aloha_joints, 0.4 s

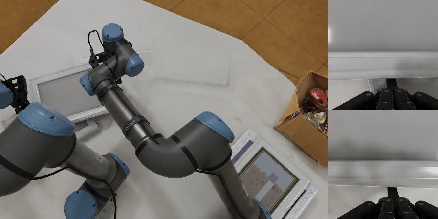R joints -36 -138 -56 -79 102 -72, 531 333 87, -19 8 -98, 82 56 -11, 0. L joints -20 -104 -108 -69 85 124, 310 654 88, 1 -21 -98, -82 -56 11, 1. Camera 125 -14 1148, 30 9 -95, 28 -96 0
[-0.346, -1.821, -1.881, -1.200, 1.488, 2.172, 0.01, -0.636, -2.410, -0.976, -1.373, 1.777, -1.249, 0.00]

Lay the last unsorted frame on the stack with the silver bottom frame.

[-0.290, -1.796, -1.914, -1.198, 1.483, 2.200, 0.01, -0.603, -2.405, -0.979, -1.368, 1.782, -1.261, 0.00]
